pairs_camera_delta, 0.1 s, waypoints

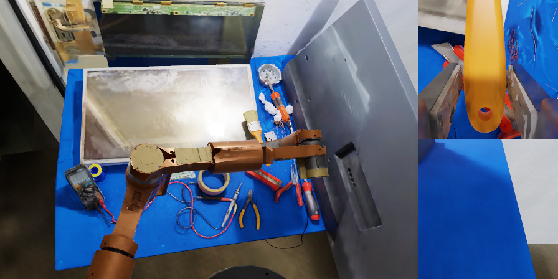R 564 33 1007, -19 -70 69, 98 -13 14, 84. L 165 46 947, -15 19 97, 96 -21 19, 23. Camera 977, 9 -39 -92

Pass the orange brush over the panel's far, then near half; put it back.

R: position x=+0 y=+0 z=+0 | L: position x=+53 y=+8 z=+12 rotation rx=+0.0 ry=+0.9 rz=+0.6 grip=-5
